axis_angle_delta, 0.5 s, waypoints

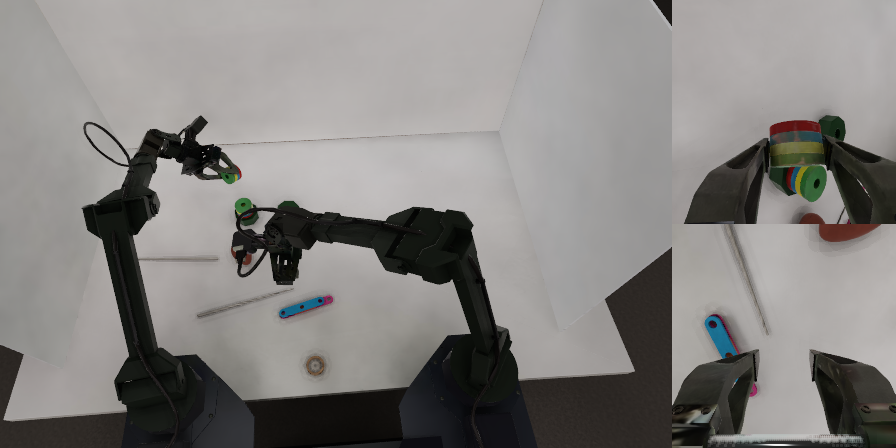R 273 70 83, 3 6 -100, 100 -8 3, 45. L 559 223 88, 6 -69 -72, -27 -71 65, 44. Camera -146 -17 960, 51 -3 -86, -8 -100 -1

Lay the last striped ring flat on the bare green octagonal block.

right position: -8.1 0.2 -2.6; rotation: -0.21 0.08 0.98 19.1; gripper: 4.5
left position: -4.8 -8.1 1.4; rotation: 0.08 0.86 0.51 48.1; gripper: 3.2
